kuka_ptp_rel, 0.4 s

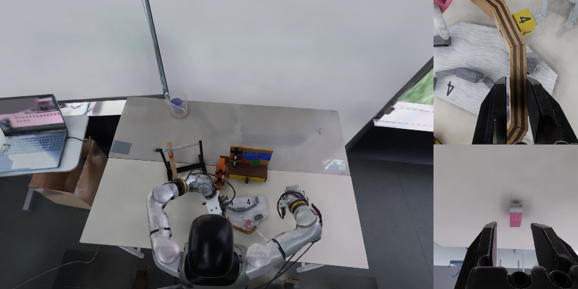R joints -85 -78 116 7 3 27 59, 244 -382 62, -8 -53 -85, 100 -7 -5, 29. L joints -92 34 -103 19 -23 -37 -50, 217 -28 74, -35 -45 -82, -34 88 -33, 14. Camera -90 -17 1136, 51 2 -86, 4 -100 0

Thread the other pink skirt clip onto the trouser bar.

R: PTP_REL {A1 1.61, A2 0.30, A3 0.77, A4 2.83, A5 -1.54, A6 -1.04, A7 -2.90}
R: GRIP(27.9)
L: PTP_REL {A1 0.17, A2 -0.12, A3 0.05, A4 0.51, A5 0.09, A6 -0.51, A7 -0.09}
L: GRIP(0.0)
